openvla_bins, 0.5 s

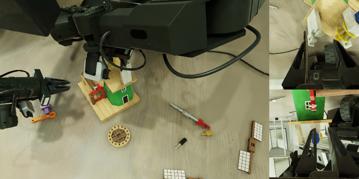R -214 -13 596, 71 -7 70, -51 -74 44, 18. L -46 -79 536, 14 39 91, -93 -27 26, 36. Camera 642, 0 -58 -82

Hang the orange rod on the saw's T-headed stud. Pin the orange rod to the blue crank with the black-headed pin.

108 140 132 107 95 156 44 145 136 121 124 105 88 89
